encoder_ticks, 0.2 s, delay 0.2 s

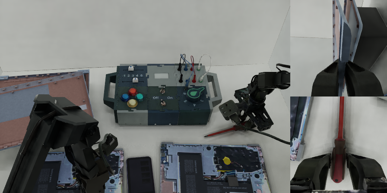R joints -7 30 19 -2 41 -110, 396 -345 26, -2 0 -100, 97 25 -2, 27. L joints -43 43 49 111 92 -93, 361 224 114, 90 43 0, 1 -1 -100, 2. Camera -106 23 827, 62 -4 -78, -7 -100 0
1965,2390,2260,2021,2515,802,27,1557,2543,2601,3315,3095,989,2

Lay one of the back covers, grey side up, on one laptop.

1962,2396,2248,2021,2511,802,0,1562,2537,2605,3315,3095,992,0
